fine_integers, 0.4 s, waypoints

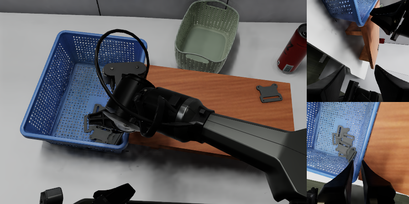R 254 79 138, 30 14 -94, 18 -98 -9, 15. L 92 70 144, 66 -61 -45, 34 -29 89, 58. Camera -2 11 691, 48 2 -88, 5 -100 0
25416,7861,13848,-29768,-2467,-4793,1534,9244,7025,14440,18928,8478,5022,5804

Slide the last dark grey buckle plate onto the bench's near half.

29246,-6736,16045,-29824,-2789,-6005,6429,9281,6948,14532,18894,8480,5092,5789
